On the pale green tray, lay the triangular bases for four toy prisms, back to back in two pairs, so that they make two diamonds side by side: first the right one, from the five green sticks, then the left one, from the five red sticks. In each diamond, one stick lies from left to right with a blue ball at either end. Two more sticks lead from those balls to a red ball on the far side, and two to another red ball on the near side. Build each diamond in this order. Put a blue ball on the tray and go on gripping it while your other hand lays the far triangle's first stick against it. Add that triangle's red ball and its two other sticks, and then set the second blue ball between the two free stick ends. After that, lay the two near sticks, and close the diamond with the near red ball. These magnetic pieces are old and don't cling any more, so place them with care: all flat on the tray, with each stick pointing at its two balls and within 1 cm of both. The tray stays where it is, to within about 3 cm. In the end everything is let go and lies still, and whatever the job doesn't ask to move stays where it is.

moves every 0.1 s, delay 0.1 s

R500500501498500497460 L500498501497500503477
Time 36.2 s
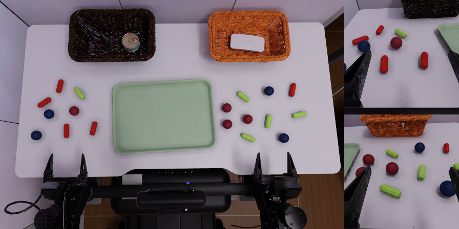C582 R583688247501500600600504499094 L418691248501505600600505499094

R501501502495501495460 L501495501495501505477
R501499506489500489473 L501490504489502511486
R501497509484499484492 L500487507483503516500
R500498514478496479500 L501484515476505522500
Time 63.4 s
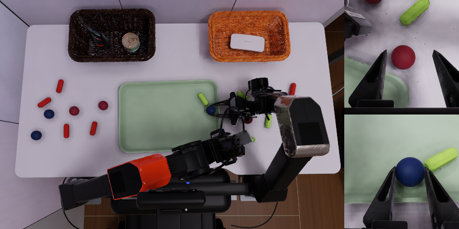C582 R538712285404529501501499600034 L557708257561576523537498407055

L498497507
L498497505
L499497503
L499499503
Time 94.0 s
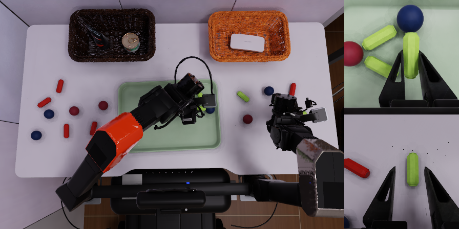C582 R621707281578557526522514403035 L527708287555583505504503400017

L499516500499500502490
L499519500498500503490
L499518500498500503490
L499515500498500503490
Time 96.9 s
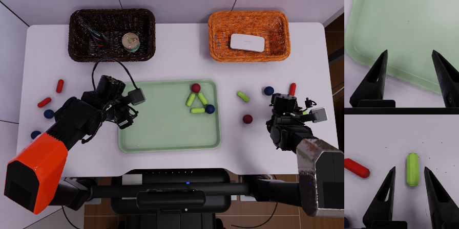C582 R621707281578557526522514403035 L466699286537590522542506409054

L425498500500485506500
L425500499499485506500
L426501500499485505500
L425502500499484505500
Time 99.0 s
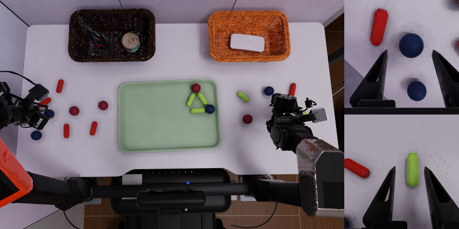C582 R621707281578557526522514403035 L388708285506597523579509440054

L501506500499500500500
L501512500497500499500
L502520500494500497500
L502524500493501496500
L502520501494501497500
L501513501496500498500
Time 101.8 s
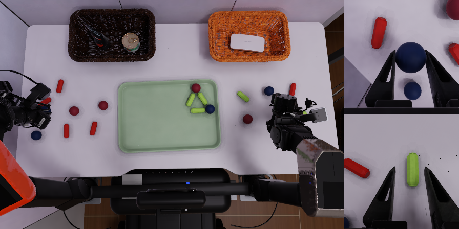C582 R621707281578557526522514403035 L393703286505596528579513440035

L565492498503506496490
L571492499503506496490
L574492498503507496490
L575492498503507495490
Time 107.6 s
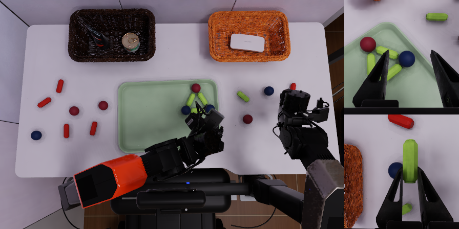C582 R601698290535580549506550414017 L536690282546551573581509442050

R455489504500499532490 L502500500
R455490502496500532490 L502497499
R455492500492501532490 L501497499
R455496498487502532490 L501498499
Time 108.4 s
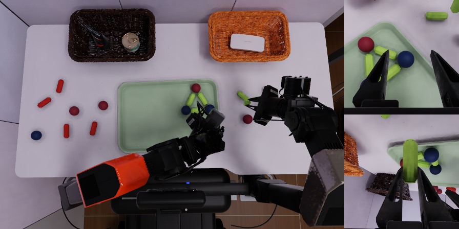C582 R564692288454585526465510407017 L537691282546551572581510442050

R463504499467506530490
R466506502464508528490
R469507503461508527490
R476507505464507523490
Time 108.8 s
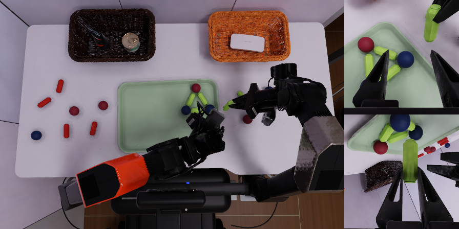C582 R549691287423563497464453420017 L537691282546551572581509442050

R481508506467507519490
R488507505477505512490
R493506504485503507490
R497503502493501504490
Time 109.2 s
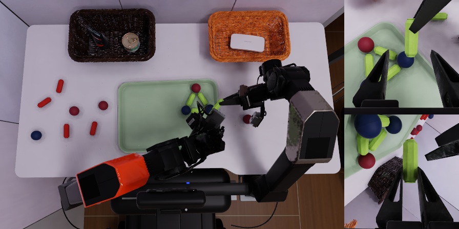C582 R542693289410540484473419448017 L537691282546551572581509442050

R498502501
hold
hold
hold
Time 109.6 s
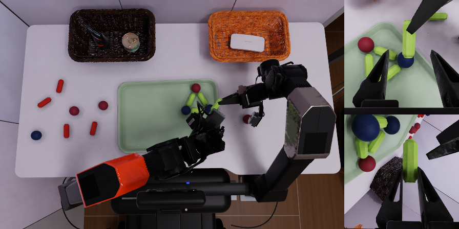C582 R542693289409537483475416452017 L537691282546551572581509442050

hold
L503503504500500500486
L506506509499500500486
L509510514499500500491
L509514518
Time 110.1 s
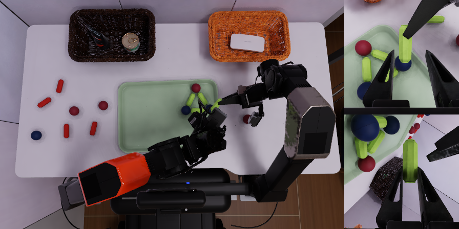C582 R542693289409537483475416452017 L539691283548551572580508441037

L506514515
L504511510
L501506505
L500503502
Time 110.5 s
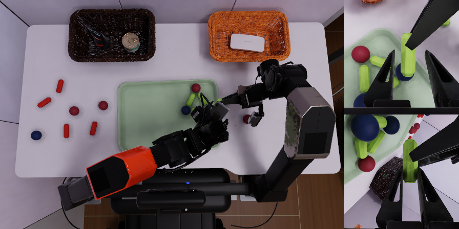C582 R542693289409537483475416452017 L541694288547552572581509441037

L500501501
L500501501
L499502501
L499502501
L499502501
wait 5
L500500500500500500464
L500500500500500500464
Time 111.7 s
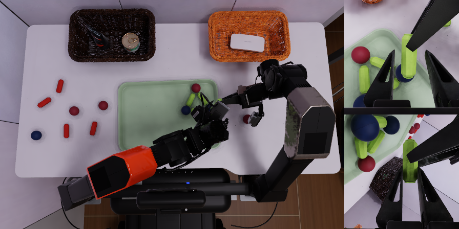C582 R541693289409537483475416452017 L541695288547551572581508442030

L500500500500500500478
L501500500500500500484
L501500500500500500484
L500500500500500500484
R500500500500500500519
R500499500500500500519
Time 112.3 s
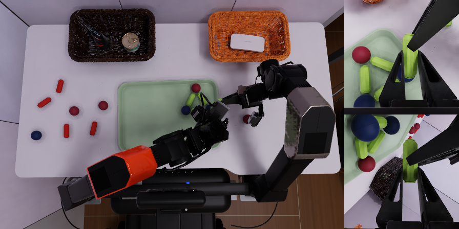C582 R542693289409537483475416452018 L541695288546551572581509442017

R505498501500500500516 L498503497
R510496501 L495505494
R514496503500501499500 L493506491
R515496503501500499500 L492503491499500500490
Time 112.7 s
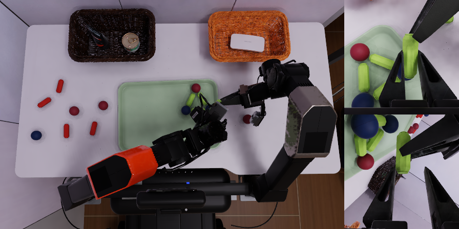C582 R543692289409537483476417451034 L540697287546552572581509442017

R511499501509496498500 L494499491495499501490
R507503500516494497500 L496496491492497502490
R506503499528489495500 L496495490487496503490
R507502498537484493500 L495497488483495504490
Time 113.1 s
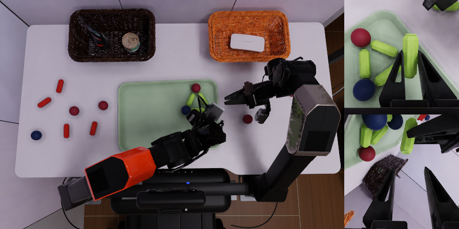C582 R547692290411542483478428435035 L537699285542560568583506444017

R508501498542481492500 L494501488480494505490
R508501499544479491500 L493505488479494506490
R508501500544478490500 L494508492483495505490
R508501501543477490500 L494510495486495505490
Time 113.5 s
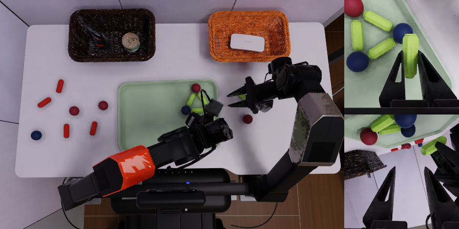C582 R550693290419558490498481402035 L535700279533579551587496450017

R509502502541477489500 L496515497490496505490
R510503503539476488500 L498519499493498505490
R510503503538475487500 L499519499496499504490
R510503504537475486500 L499515500498499503490
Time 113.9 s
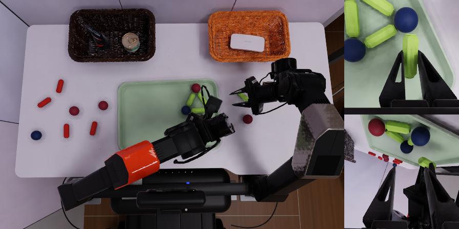C582 R553695292430572503534536413035 L533705277527587542589495454017

R510503504535475486500 L499507500
R510503505534474485500 L499502501
R511505505532473484500
R511505506530473483500
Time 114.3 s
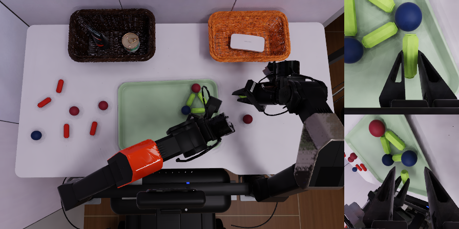C582 R557696295441579517569560460035 L533708277525588541589496455017

R512506506528473482500
R511506506528473481500
R511507506526473481500
R511507506525472480500
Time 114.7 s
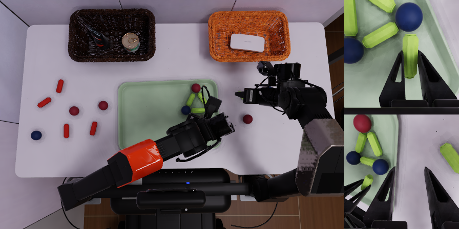C582 R561699298452582530588545517035 L533708277525588541589496455017

R512507506522472479500
R512508505521473479500
R510507504517477482500
R509507502513480484500
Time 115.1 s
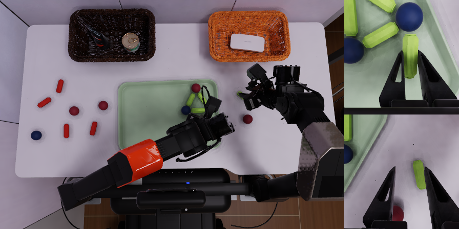C582 R566702301461583540579508561035 L533708277525588541589496455017

R507509502507487488500
R505513501502493493500
R503514500499497497500
R502515499496499498500
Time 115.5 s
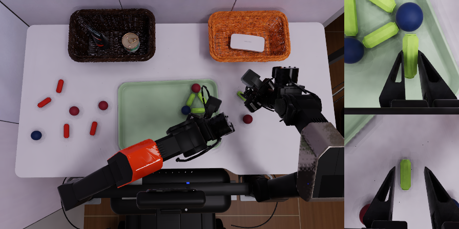C582 R568704302465583542567491574035 L533708277525588541589496455017

R502510499497500499500
R502505499
R502502499
hold
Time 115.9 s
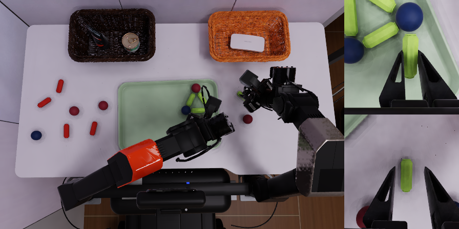C582 R568707302465585540566492575035 L533708277525588541589496455017

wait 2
R502508500497501499500 L501505499500500501490
R502514500495501499500 L501510499500501502490
R501522500493501500500 L501515499500501503490
R500526500492501500500 L501519498499501504490
R500521500493501500500 L501517498499501503490
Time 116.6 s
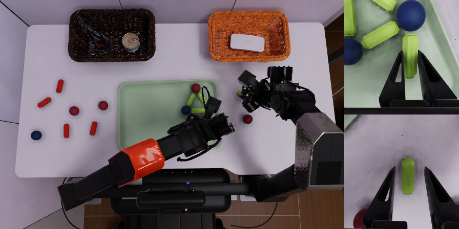C582 R568712302466587535566496575035 L533711277523589540589498455017

R500515500495500500500 L501515498499501503490
R500507501 L501509498
R500503501 L501506499
L501503499
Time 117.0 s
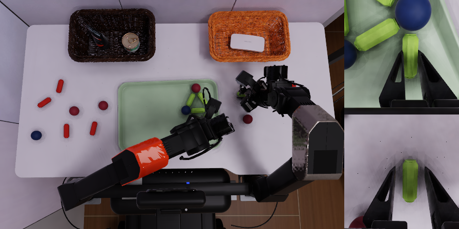C582 R568717302466589530566500575035 L533716277520590539589500455017

L501501498
L501501498
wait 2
R500500500500501500465 L501501499500500501520
R500500500500501500465 L500501500500500501520
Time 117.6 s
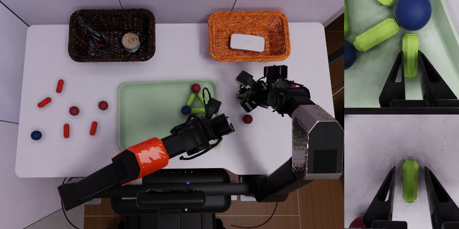C582 R568718301466589530567500575028 L533716277520590539589500455018

R500500500500500500478 L501493500501500499517
R501500500500500500483 L500484499501500497500
R501492500503500500483 L501470499502500494500
R500484500505500500483 L501459500503500492500
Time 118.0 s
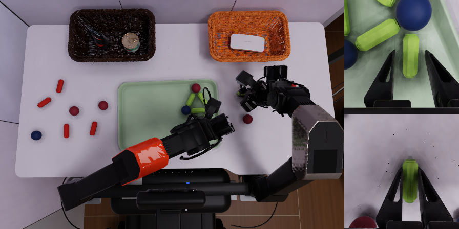C582 R568717302466589530567500574017 L533714277521589540589500455036

R500470501509500500490 L502458500502499488500
R500462501512500500490 L502463499499497485500
R497462504512504504490 L499473499495493480500
R494465506511508508490 L498479501492490475500
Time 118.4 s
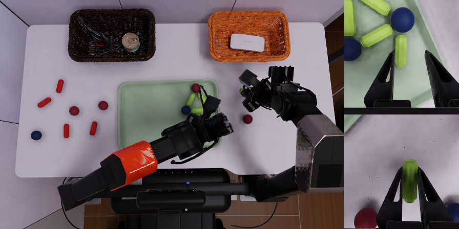C582 R568708302466585540568493573017 L535702276534585540589484457036

R488475509507514517490 L495483503489488471500
R484482511504518524490 L495481503487486466500
R481486510501519531490 L494481502487486465500
R478487508498519535490 L493482502487486465500
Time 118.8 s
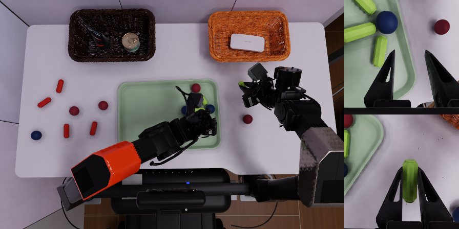C582 R563698307455571554582509556017 L536697277562570536578442479036

R479487503494517536490 L495483501487486465500
R479488499491513537490 L495485501487486465500
R480490493488509536490 L496487501487487466500
R481492490485506535490 L496489501487487466500
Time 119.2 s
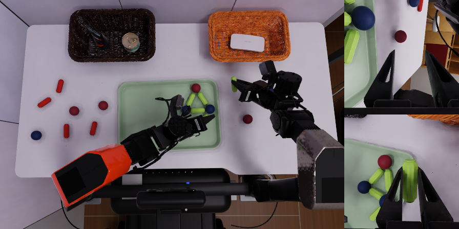C582 R554692308436549560575558532017 L535690277583539540540409506036

R482494484482503534490 L497492502488488471500
R482496480480500533490 L498500500489491476500
R484498474477497530490 L504501500493494484500
R485499470475494528490 L509503502496496490500
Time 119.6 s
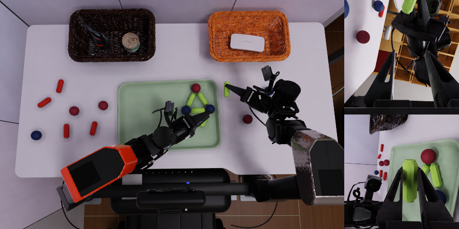C582 R547689301419529552538592507017 L534686278586511550499403524036

R488500471477494522490 L511503503498499496500
R491502473480493517490 L511501504
R494501480486495511490 L507500503
R497502487491496506490 L503500501
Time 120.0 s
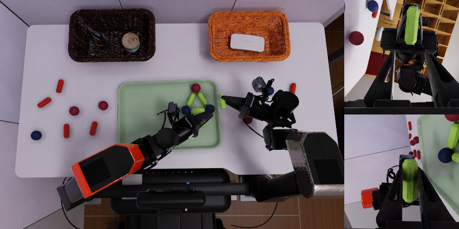C582 R543688291409518537511597479017 L536686280585507552492404526036

R498501493496498503490
R499501498
L502499501
L502499501
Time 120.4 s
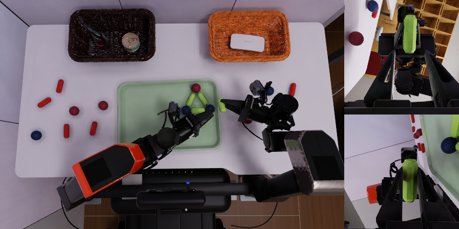C582 R542688289407516534507596474017 L537686280585507552492404526036

hold
hold
hold
L505500504
L510500507
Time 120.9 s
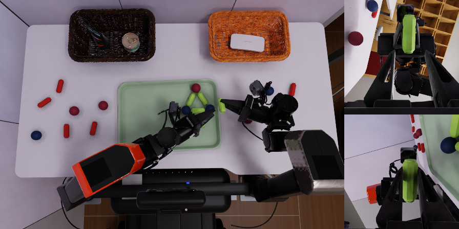C582 R542688289407516534507596474017 L537686280585507552493404526036

L515501510
L518503512
L513503511
L508503508
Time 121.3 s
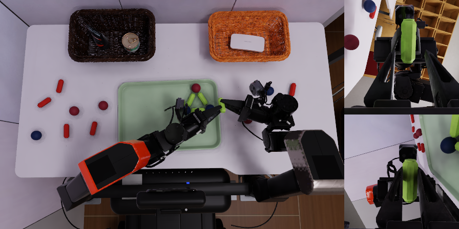C582 R542688289407516534507596474017 L543686283586507551492404526036

L503502505
L501501503
hold
hold
